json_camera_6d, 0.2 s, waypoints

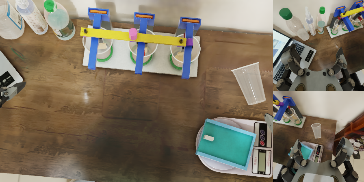R 363 45 802, -10 -73 68, 99 -12 2, 121. L -317 -47 800, 33 -65 68, 91 41 -5, 121. Camera 1007, 0 -16 -99
{"right": {"position": [0.363, 0.045, 0.802], "rotation": [-0.066, -0.674, -0.736, 0.993, -0.120, 0.021], "gripper": 0.121}, "left": {"position": [-0.317, -0.047, 0.800], "rotation": [0.247, -0.640, -0.728, 0.910, 0.412, -0.053], "gripper": 0.121}}

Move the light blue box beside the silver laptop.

{"right": {"position": [0.345, 0.059, 0.817], "rotation": [-0.217, -0.715, -0.664, 0.958, -0.286, -0.005], "gripper": 0.121}, "left": {"position": [-0.317, -0.047, 0.800], "rotation": [0.247, -0.640, -0.728, 0.910, 0.412, -0.053], "gripper": 0.121}}
